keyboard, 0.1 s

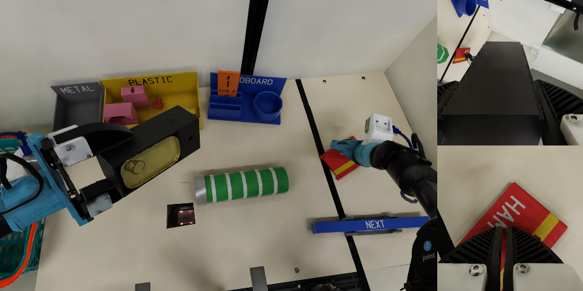R 395 674 294, 15 88 45, 94 1 -33, 4. L -129 368 149, 79 24 57, -1 -92 40, 67. Camera 706, 2 91 42, 100 -2 0

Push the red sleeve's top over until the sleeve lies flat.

R> a3 r11 s1 k1 q2 l1 z40 L> x40
